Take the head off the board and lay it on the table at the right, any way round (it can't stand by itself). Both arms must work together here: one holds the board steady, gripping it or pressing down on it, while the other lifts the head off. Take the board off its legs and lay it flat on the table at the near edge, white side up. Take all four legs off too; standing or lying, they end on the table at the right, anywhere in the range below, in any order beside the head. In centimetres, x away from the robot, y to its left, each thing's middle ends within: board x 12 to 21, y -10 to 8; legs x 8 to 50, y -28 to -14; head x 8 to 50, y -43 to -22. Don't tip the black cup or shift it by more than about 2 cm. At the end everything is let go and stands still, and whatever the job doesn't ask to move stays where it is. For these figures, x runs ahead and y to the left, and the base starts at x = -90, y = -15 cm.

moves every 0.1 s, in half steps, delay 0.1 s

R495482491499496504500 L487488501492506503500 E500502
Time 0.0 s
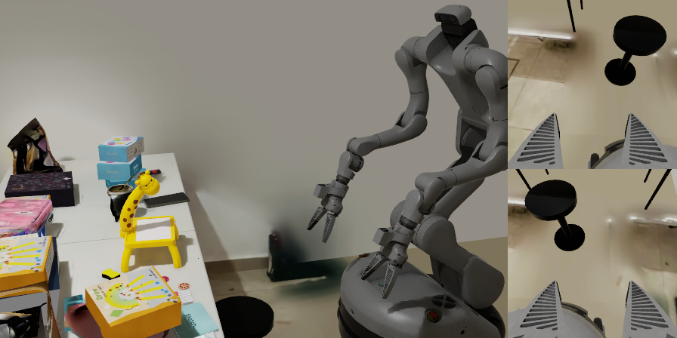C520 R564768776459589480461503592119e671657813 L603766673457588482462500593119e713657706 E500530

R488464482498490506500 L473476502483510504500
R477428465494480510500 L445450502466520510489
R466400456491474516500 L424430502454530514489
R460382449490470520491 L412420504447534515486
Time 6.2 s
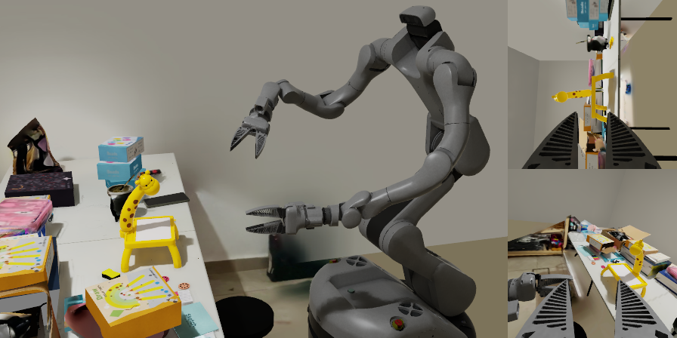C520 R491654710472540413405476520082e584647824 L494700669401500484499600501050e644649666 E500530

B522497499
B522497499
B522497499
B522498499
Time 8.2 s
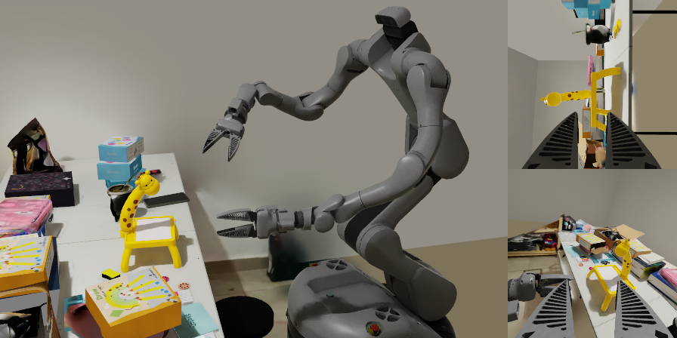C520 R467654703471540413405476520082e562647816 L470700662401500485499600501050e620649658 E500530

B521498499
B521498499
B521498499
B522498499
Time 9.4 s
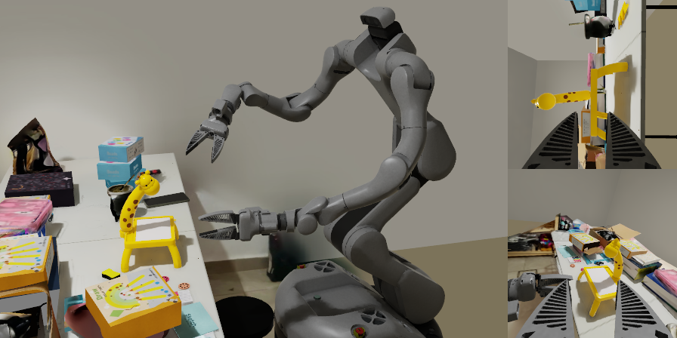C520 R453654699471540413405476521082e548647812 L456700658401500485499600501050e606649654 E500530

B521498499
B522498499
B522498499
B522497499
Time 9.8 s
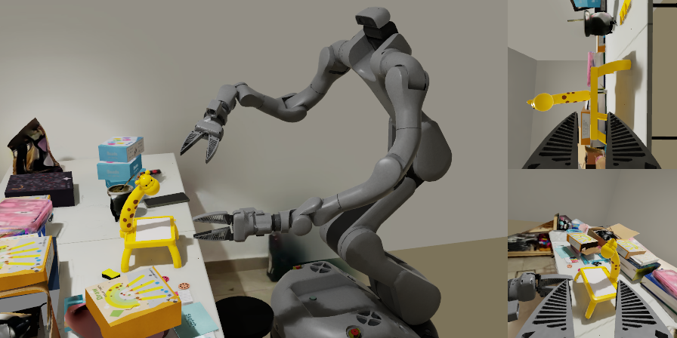C520 R449654697471540413405476521082e544647810 L452700656401500485499600501050e602649652 E500530

B522497499
B521497499
B521498499
B521498499
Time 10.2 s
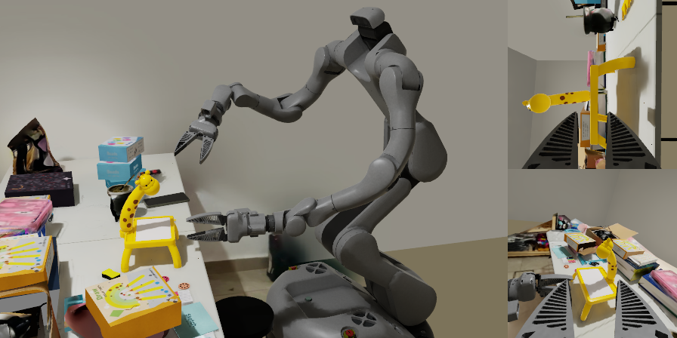C520 R444654696471540413405476521082e539647809 L447700655401500485499600501050e597649650 E500530

B521498499
B516498499
B511498499
B507498499
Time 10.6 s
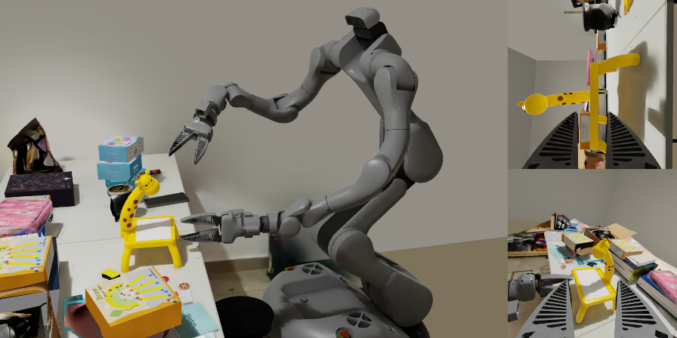C520 R440654695471540413405476521082e535647807 L442700654401500486499600501050e593649649 E500530

hold
hold
hold
hold
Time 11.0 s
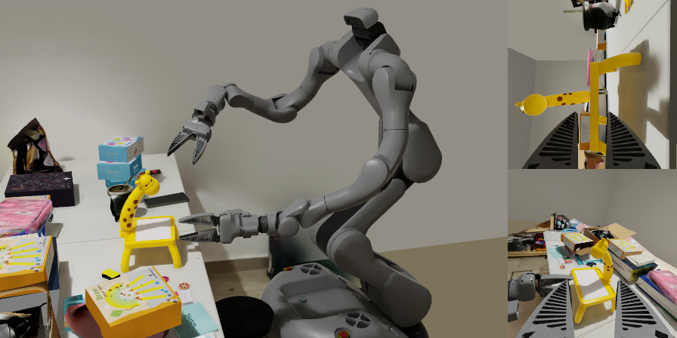C520 R439654695471540413405476521082e534647807 L442700654401500486499600501050e591649649 E500530

hold
L491502501
L482502502498498499500
L464500504500496500494
L452498503500494500494
L450496503500496500495
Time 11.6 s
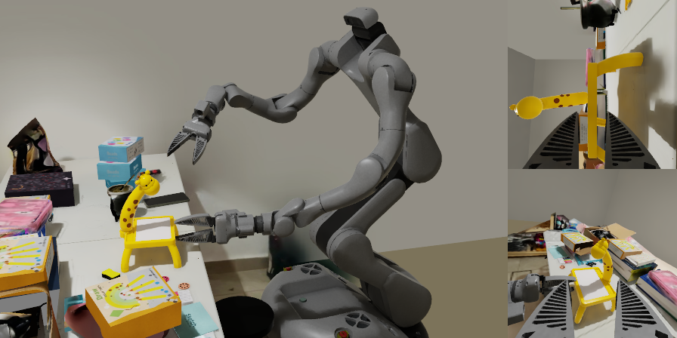C520 R439654695471540413405476521082e534647807 L437701654401500484500600501045e586648651 E500530

L453496500
L468496499
L480494501
L493498502499500502460
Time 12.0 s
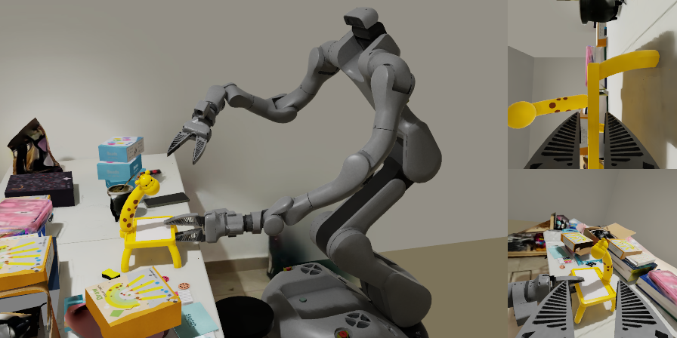C520 R439654695471540413405476521082e534647807 L429700654402500483500600501042e578647654 E500530

L497500503499500502460
L499502502500500500480
L499500502500500500487
L499502502500500500487
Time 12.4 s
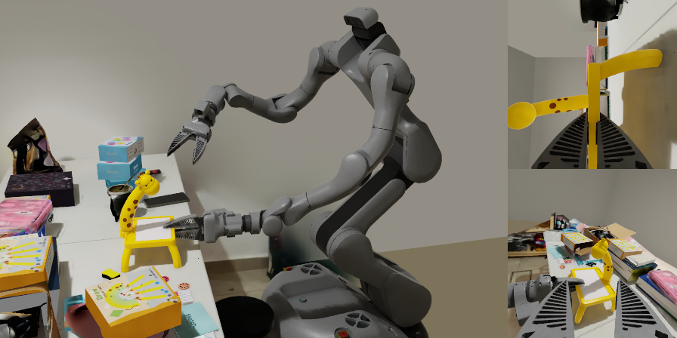C520 R439654695471540413405476521082e534647807 L429700654402499482499600500013e577646655 E500530

L499502502501500498487
L501492503
L502482501
L509464499502502501490
L515450499504504501490
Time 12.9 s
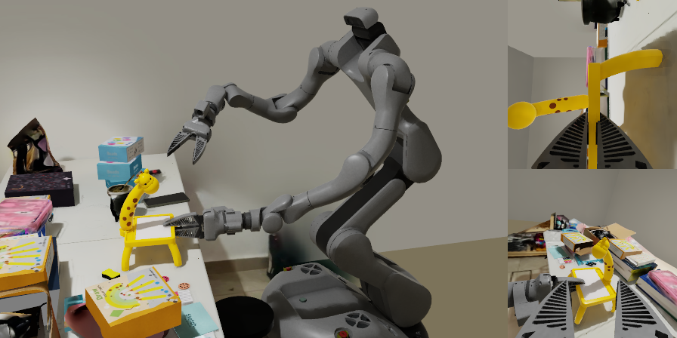C520 R439654695471540413405476521082e534647807 L429698655401501483501600502013e580647653 E500530

R500500494502498501500 L532454499515510499490
R498500489 L544462504526516499490
R495502468504492506500 L556470510535522498490
R492502448507488509500 L562476512539526498490
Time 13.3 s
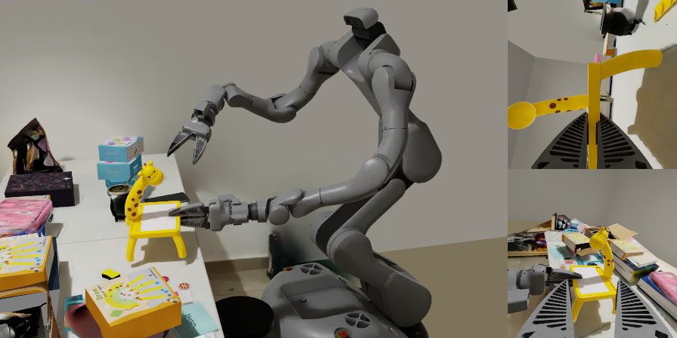C520 R439654692472541413405476519082e532646806 L435689656400503492502599517013e592646644 E500530

R488492429508484512500 L565478514539528498490
R484488422508482512500 L565480514539528498490
R483484419508482512500 L565480516539526498490
R481484418508482514500 L563478515537526497490
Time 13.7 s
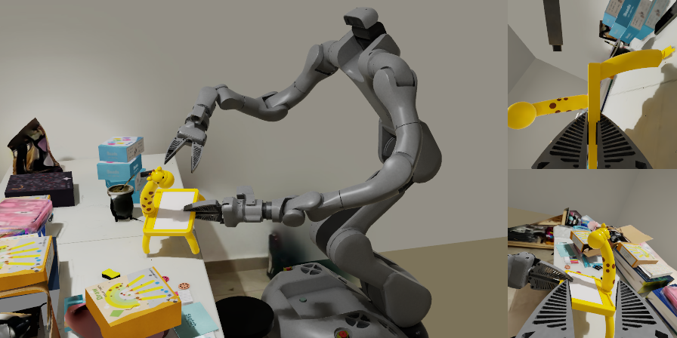C520 R439656678480545413405469505082e523642798 L447685658401505512509589545013e605640633 E500530

R483482419506482513500 L559478513537526497490
R484484422507484511500 L557480508535524498490
R488486442505488508500 L541486505524518498490
R489484460504492508500 L527490502515512499490
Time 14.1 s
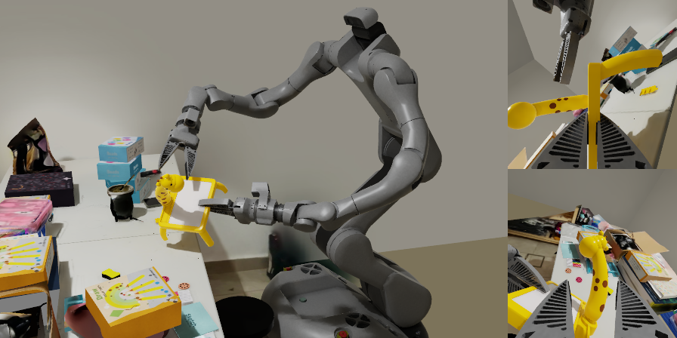C520 R437655662488549414408463492082e514636786 L459681661404501529521574564013e610635628 E500530

R492492480502496505500 L511492498506504500490
R498496495 L503494499
L499494497
L497494497
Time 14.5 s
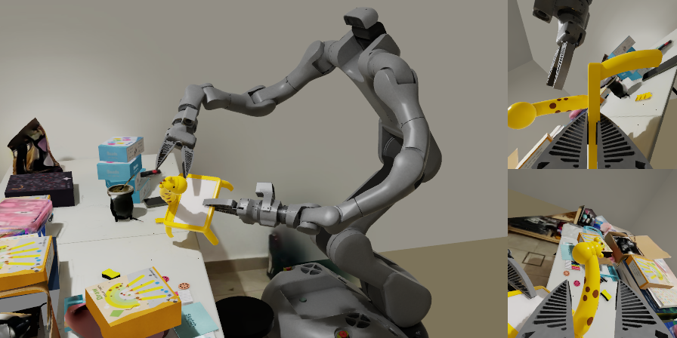C520 R436654658489549414409460489082e512633782 L461681661405501533523570567013e611634627 E500530

L497494497
L499496497
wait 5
R500508489500500500494
R497514480500500500494
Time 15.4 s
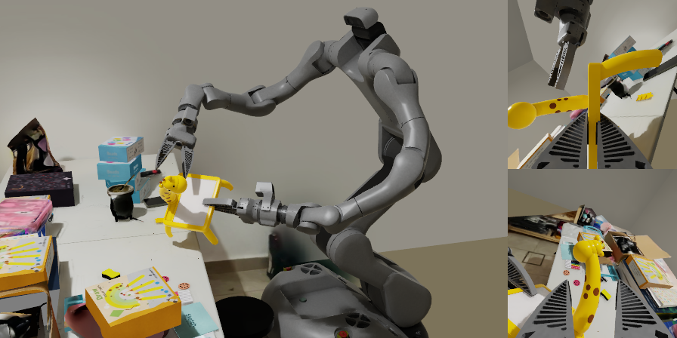C520 R436654658489550414409460489081e512633782 L461680661405500532523571567013e611634627 E500530

R492522463499500497488
R489526449499502497490
R490524447500502500492
R490520452
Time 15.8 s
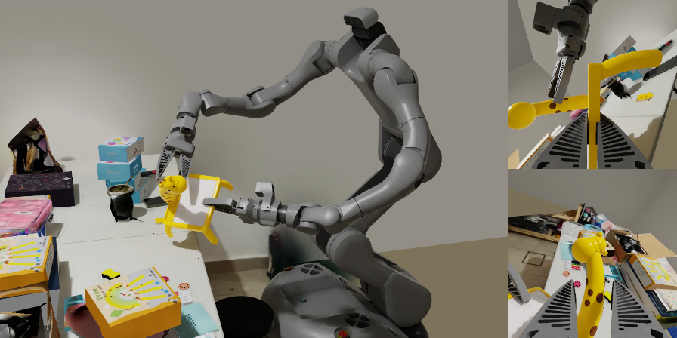C520 R435660651489550414409461489065e512632776 L461680661405500532523571567013e611634627 E500530

R491510467
R495504479
R495500490498500499462
R495498496500500500462
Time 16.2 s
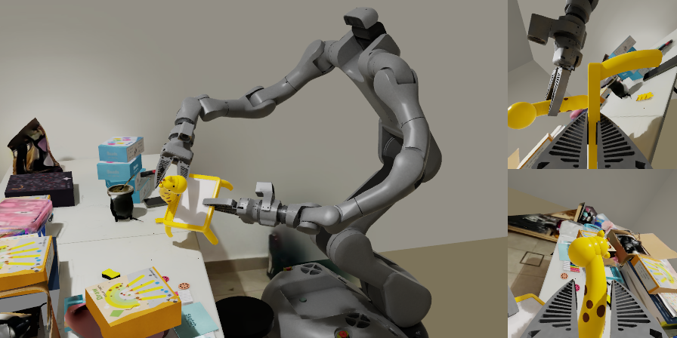C520 R434663645489550414409461489053e512631771 L461680661405500532523571567013e611634627 E500530

R498498499500500500482
R498498499500500500483
R498498499500500500483
R498496495
R496492492
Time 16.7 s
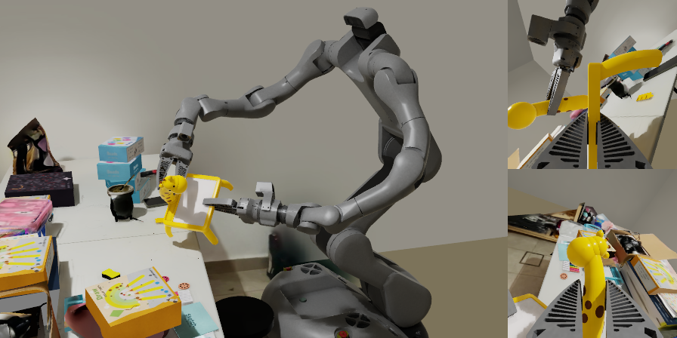C520 R434663645489550414409461488042e512630770 L461680661405500532523571567013e611634627 E500530

R494482483
R490472475
R487460465 L500504504
R486450458 L503508510
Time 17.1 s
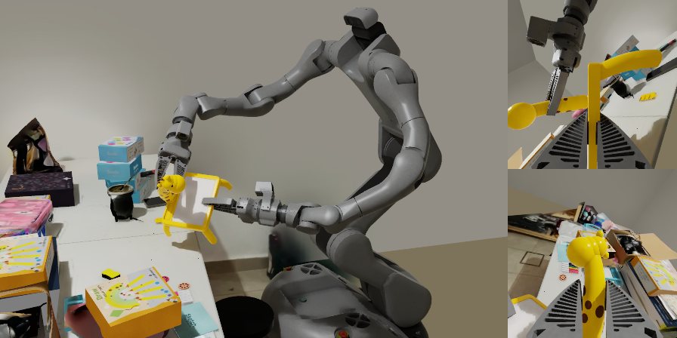C520 R433661642490551415409461488042e510628767 L461679659405499531522571567014e611634627 E500530

R487456465 L505508510
R489472477 L502504505
R493488489 L500502504
R498494495
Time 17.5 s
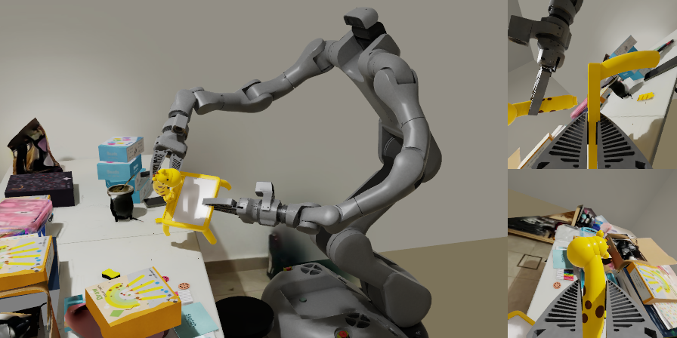C520 R431654637489550414409461488042e508623762 L461680661405500532523571567014e611634627 E500530

hold
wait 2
R490488515498502499490
R482476532498504499490
R469468572500514496490
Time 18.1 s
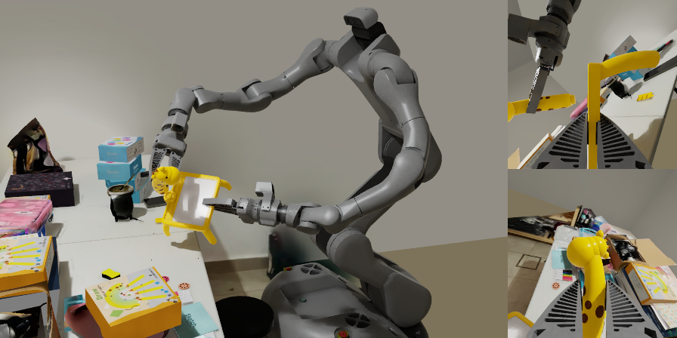C520 R430652638488550414409460489042e508623763 L461680661405500532523571567014e611634627 E500530

R461470603498522493490
R462500629495536492490
R469530640493548489490
R482558645495554485490 L501502498503500499490
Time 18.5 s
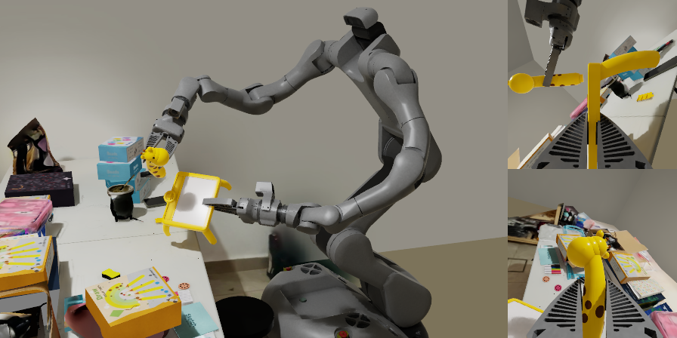C520 R421645659472547416408463510042e511631776 L461680661405500532523571567013e611634627 E500530

R488564645493556485490 L503502499504502500490
R494574641493556485490 L507500494515502495490
R498584636494556483490 L509500488522500491490
R506594626494556483490 L516504485529502490490
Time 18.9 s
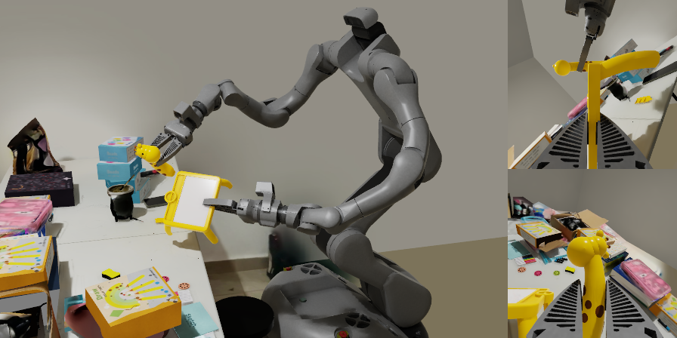C520 R415655689444546431417472548042e528646786 L462680661406500533526565572013e611634627 E500530

R510602621496556483490 L519504484534502489490
R515606619494554481490 L520508482535502487490
R513604620492554480490 L521508484535502485490
R512608605495550479490 L521508484533502487490
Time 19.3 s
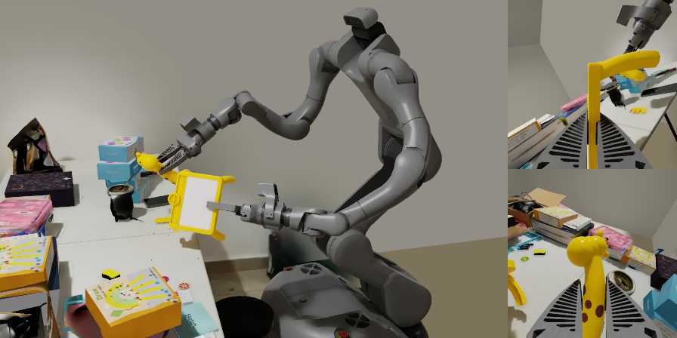C520 R414672715426551456441482579042e547655780 L465680658406500535531542585013e612634627 E500530

R511610592498546476490 L519508488532502489490
R506618564501536468490 L515508489522502491490
R502620539503528465490 L512508492515502493490
R497596520504518472490 L505506491508500496490
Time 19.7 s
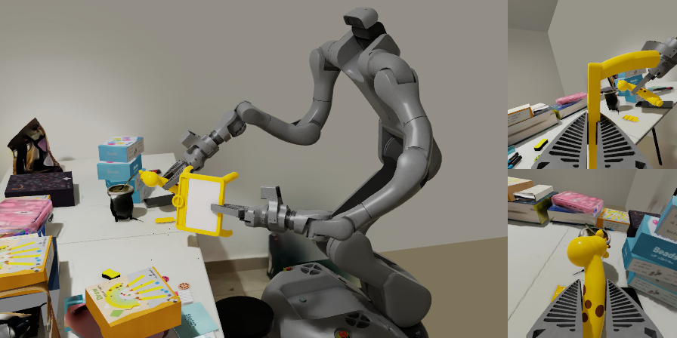C520 R415696732427565479464491593042e554654768 L468681656407499536535522591013e613634627 E500530

R496580509504510478490 L502506494
R495562507504506484490 L500504496
R498548506502504490490 L500504496
R500534504 L500502496
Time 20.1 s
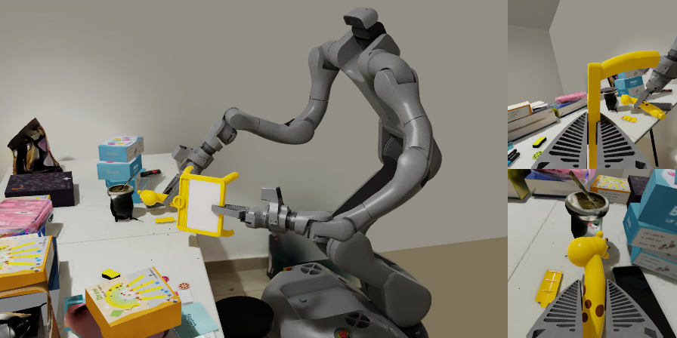C520 R415710734435575485470493595042e548650761 L469681656407499536536520591013e613634627 E500530

R505530504500500496490 L501502496
R503520503
R503512503
R503506503
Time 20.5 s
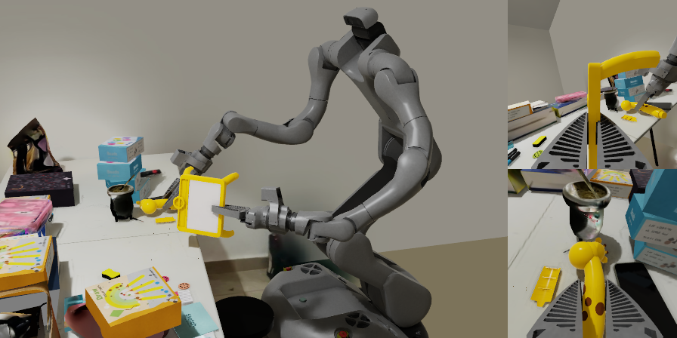C520 R414714734436576485469493595042e547650761 L469682656407500536536520591013e613634627 E500530

R503506503
R503506503
R503506503
R503504503
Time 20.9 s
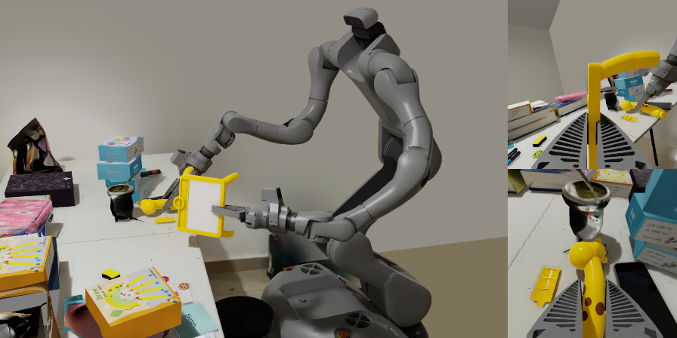C520 R414714734437576485470493595042e547650761 L469682656407500536536520591013e613634627 E500530

R501504503
R502504501
hold
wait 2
R500498500500500500517
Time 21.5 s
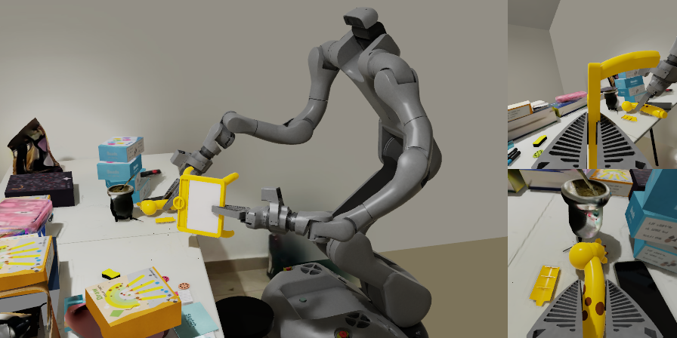C520 R415715734437576485470493595042e547650761 L469682655407500536535520591013e613634627 E500530

R500498500500500500517
R500496500500500500514
R498494499
R500480500500500504500
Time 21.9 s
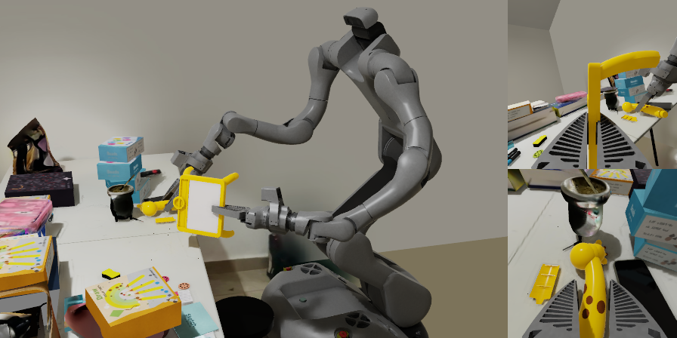C520 R415716734437577485470493595057e547650762 L469682655407500536535520591013e613634627 E500530

R503464499498500510500
R516448491494494515500
R525436484493488519500
R536444456490470515500
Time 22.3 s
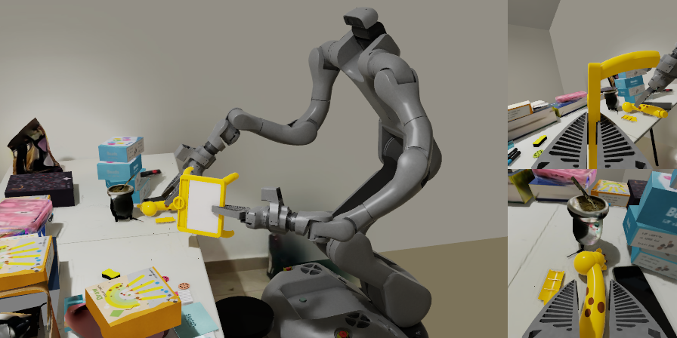C520 R417707733432571482468494595057e551652765 L469682655407500536535520591013e613634627 E500530

R543458431487454512500
R545466425488446510500
R545470419488442508500
R544478416488440510500
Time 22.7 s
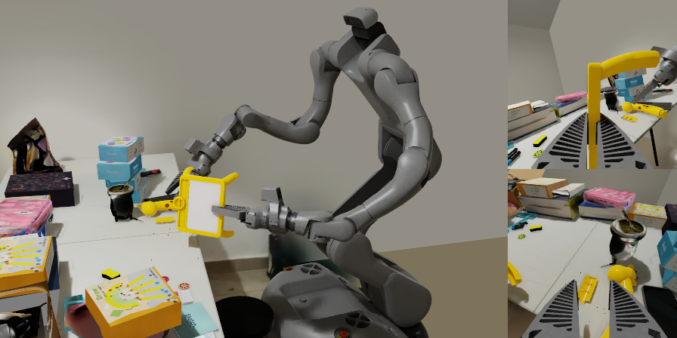C520 R426698717438563452439501579057e555657780 L469682655407500536535520591013e613634627 E500530

R542490417487442512500
R540504415485442516500
R537510411483442517500
R535514413483444517496
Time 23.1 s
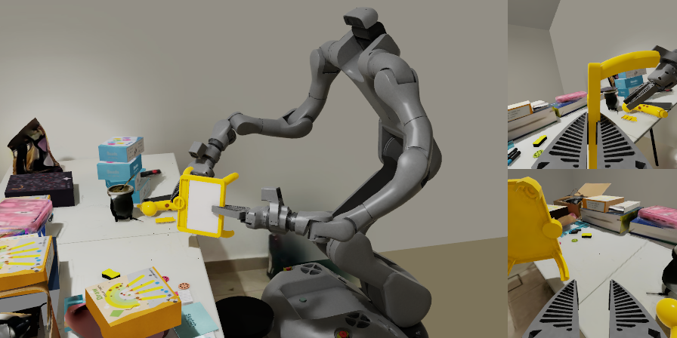C520 R436697698461551423411502546057e548655792 L469682655407500536535520591013e613634627 E500530

R530510413482446519500
R516510412484460515494
R504512410488472510500
R498512414493484506500
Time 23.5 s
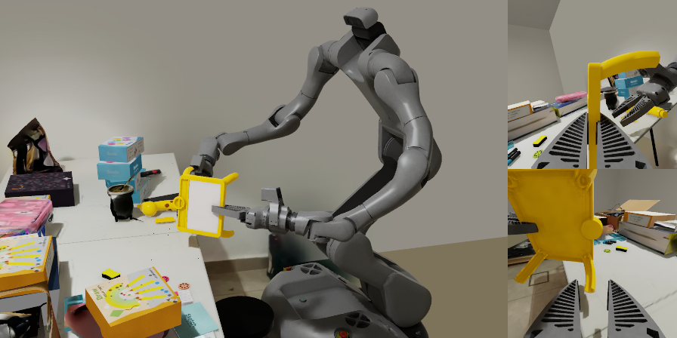C520 R443703681485539409401496515050e536651786 L469682655407500536535520591013e613634627 E500530

R488508425498494506500
R491504450
R495500468
R497500484501498503463
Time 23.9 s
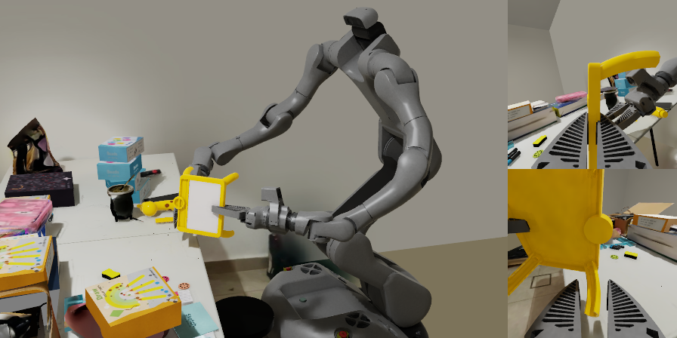C520 R442705669488537408401495511050e529646775 L469682655407500536535520591013e613634627 E500530

R502500490501498503463
R500500494499500502483
R500500496501500503485
R501500503502500501485
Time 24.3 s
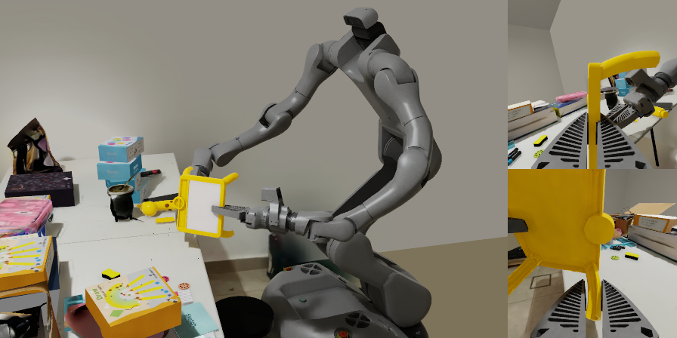C520 R442705667488536408401495510028e528645773 L469682655407500536535520591013e613634627 E500530

R504502508502498501485
R509506522
R512508537
R517514551 L498500495
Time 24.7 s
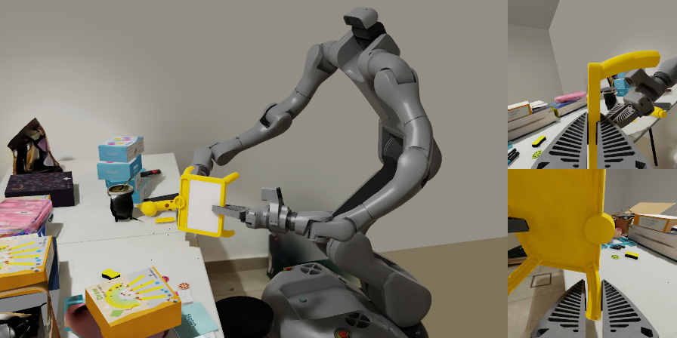C520 R443705669489537408401494510028e529646775 L469682656407500537536520591013e613634627 E500530

R521520559502502501490 L496500492
R502524552508512496490 L495498490
R484528543512522492490 L495496485
R449528528518540487490 L480494480500492500490
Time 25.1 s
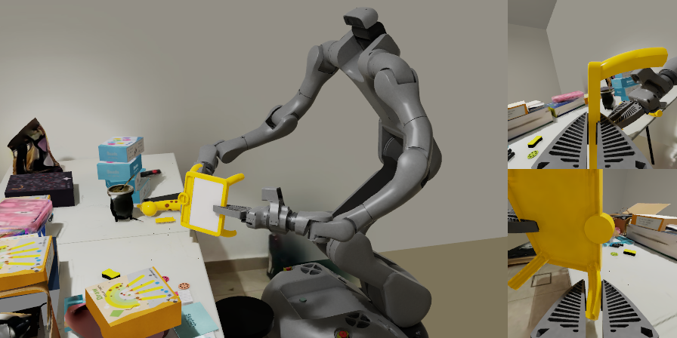C520 R445705677486537408401495514028e535650782 L470683658408500538537520591013e613634627 E500530

R420524519525554486490 L468494482499490497490
R436506489523550485490 L449498498498490493490
R431500485521552484490 L434496499498486493490
R430500480518546487490 L426494498498486495490
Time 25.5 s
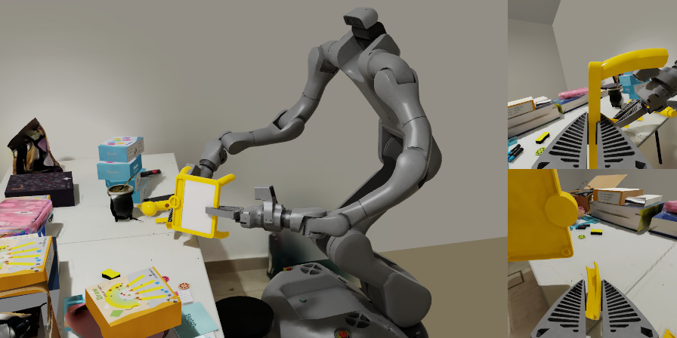C520 R430711681459555427413500549028e541652778 L462683655405504531531520593013e612634627 E500530

R430502476514540490490 L423494499498486493490
R443516481508526495490 L423494501498484493490
R460522481503512497490 L424494504498484493490
R475518493 L426494504498486493490
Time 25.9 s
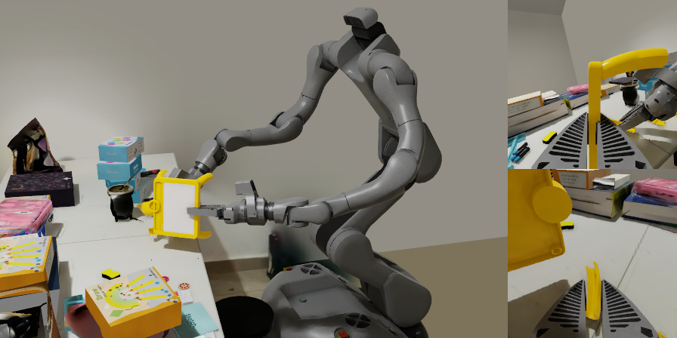C520 R418715678448564443427501568028e538647762 L448683654402509520521520596013e606637629 E500530

R485506494 L428492503498486493490
R490500498 L445492503500490496490
R494496500 L462492505501494498490
R496496500 L481496499
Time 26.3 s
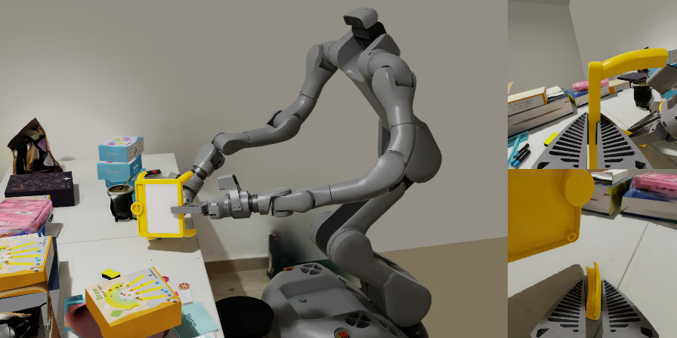C520 R416718677447564444428501569028e536645760 L436682655402514512514519597013e598639632 E500530

R496496500 L493500497
R494496500 L497502497
R496496500
R496496500
R496496500
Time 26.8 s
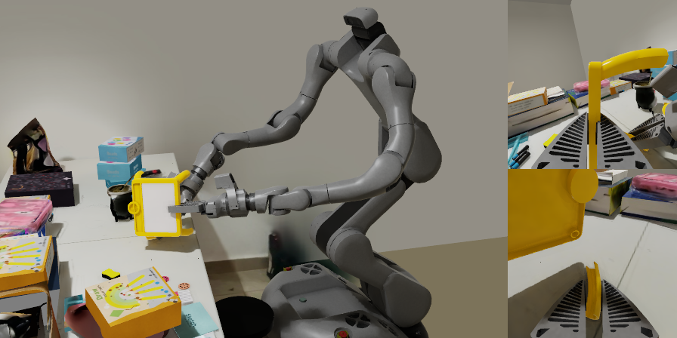C520 R416718677447564444428501569028e536645760 L434682655402514511514519597013e597639633 E500530

R497496501
R498498499
hold
hold
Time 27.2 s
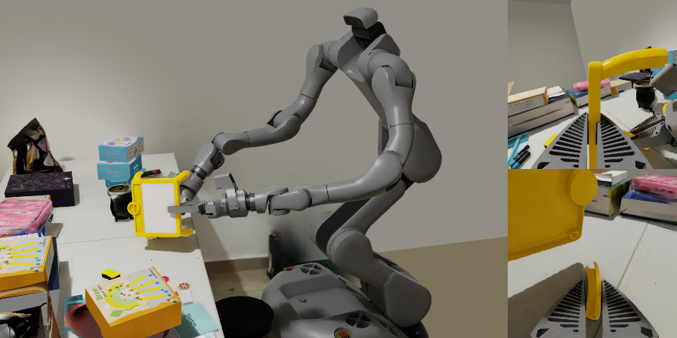C520 R415717677447564444428500569028e536645760 L434682654402514511513519597013e597639633 E500530

hold
hold
R500500500502500501516
R500498500500500500516
R501496498500500500513
